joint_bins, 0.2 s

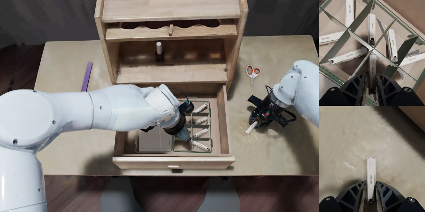R joints -11 -51 -28 -44 16 -49 66, 447 -320 13, -25 22 -94, 67 75 0, 13. L joints -5 -75 36 -86 -117 40 6, 398 -42 55, 1 -28 -96, -80 -57 16, 14. Camera 150 -9 867, 39 5 -92, 2 -100 -5

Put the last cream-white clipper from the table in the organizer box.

128 129 128 128 128 128 127 0 128 129 128 127 128 127 128 86
